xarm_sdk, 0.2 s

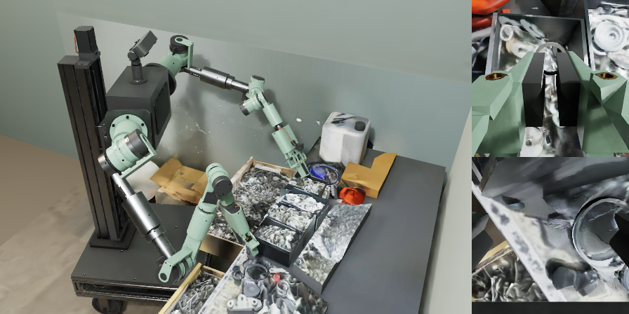R 416 -449 56, 31 2 -95, 60 -78 18, 75. L 604 -89 125, 53 -41 -74, -45 -88 16, 7. Camera 494 -1559 1190, -9 82 -56, 99 11 0
right.set_servo_cartesian([416.1, -449.2, 55.8, 169.2, -14.8, 40.4])
right.set_gripper_position(850)
left.set_servo_cartesian([604.3, -88.6, 125.3, 167.6, -41.0, -19.2])
left.set_gripper_position(83)

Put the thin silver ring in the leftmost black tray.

right.set_servo_cartesian([415.9, -449.3, 55.7, 169.2, -14.8, 40.4])
left.set_servo_cartesian([608.5, -93.0, 124.5, 167.5, -40.8, -19.2])
left.set_gripper_position(43)
